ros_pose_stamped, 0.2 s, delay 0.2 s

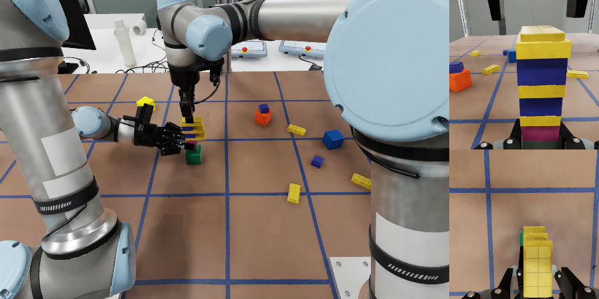R 462 104 190, 0 0 -100, -100 -1 0, 50. L 460 110 81, 1 -97 -26, -100 -1 -1, 32. Camera -138 6 668, 69 0 -72, -1 -100 -1
right_pose: {position: {x: 0.4618, y: 0.1037, z: 0.1903}, orientation: {x: 0.711, y: -0.703, z: 0.000, w: 0.003}}
right_gripper: {position: 0.0495}
left_pose: {position: {x: 0.4599, y: 0.1100, z: 0.0807}, orientation: {x: 0.563, y: -0.560, z: 0.434, w: 0.425}}
left_gripper: {position: 0.0321}

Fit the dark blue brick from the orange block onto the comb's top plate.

right_pose: {position: {x: 0.5385, y: 0.0086, z: 0.1977}, orientation: {x: 0.728, y: -0.685, z: 0.001, w: 0.003}}
right_gripper: {position: 0.0498}
left_pose: {position: {x: 0.4599, y: 0.1101, z: 0.0806}, orientation: {x: 0.563, y: -0.560, z: 0.434, w: 0.425}}
left_gripper: {position: 0.0002}
